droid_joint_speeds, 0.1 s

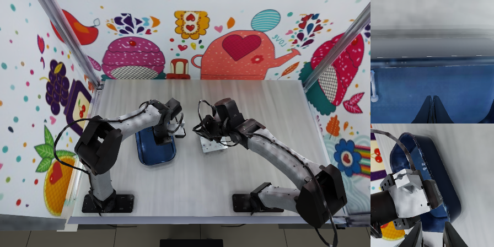R joints 33 75 52 -27 -24 62, 256 -56 170, 28 66 -70, -24 -66 -71, 20. L joints -38 110 76 -60 1 37, 257 93 51, -6 3 -100, -97 -25 5, 2. Camera -90 0 901, 46 -1 -89, 0 -100 1

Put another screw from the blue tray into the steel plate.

[0.17, 0.11, -0.05, 0.40, 0.02, 0.21, 0.80, 0.00, 0.02, 0.02, -0.03, 0.00, -1.93, 1.00]
